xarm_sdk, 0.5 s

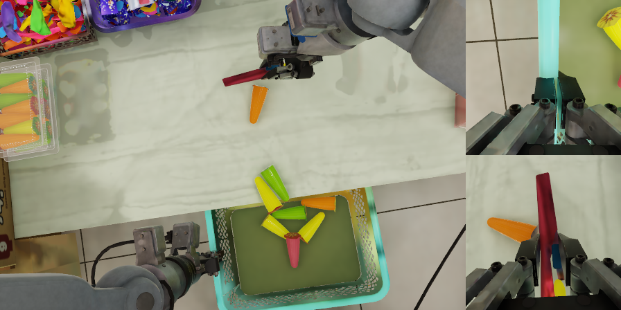R 527 -55 273, 1 55 -83, 100 -1 1, 18. L 224 92 153, 7 -32 -94, -2 -95 32, 3. Camera 293 -54 1090, 12 9 -99, -17 -98 -11
right.set_servo_cartesian([527.2, -55.4, 273.3, 179.5, -33.6, 89.5])
right.set_gripper_position(154)
left.set_servo_cartesian([224.3, 91.7, 152.6, 161.1, -4.2, 0.1])
left.set_gripper_position(24)

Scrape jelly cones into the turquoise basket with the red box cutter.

right.set_servo_cartesian([521.6, -51.2, 234.6, 179.3, -33.2, 89.1])
right.set_gripper_position(0)
left.set_servo_cartesian([224.2, 91.6, 152.6, 161.1, -4.1, 0.0])
left.set_gripper_position(0)
